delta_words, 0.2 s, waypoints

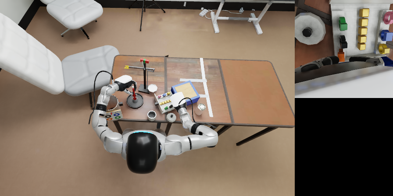R 198 1004 512, 0 97 25, -33 -23 91, 20, tips -19 119 168, -20 149 172, -20 111 95, -39 113 88, -57 125 83. L -89 935 570, 49 85 -22, 49 -5 87, 11, tips 5 123 166, 5 146 168, 13 112 98, 34 115 95, 53 125 92. Camera 1067, 0 87 49, 100 0 0

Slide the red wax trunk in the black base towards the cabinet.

R right 0 tipaway 0 open 7t500501500i500499500l500500500 L right 4 down 1 near 5 tipaway 1 tipleft 1 close 11t500500500
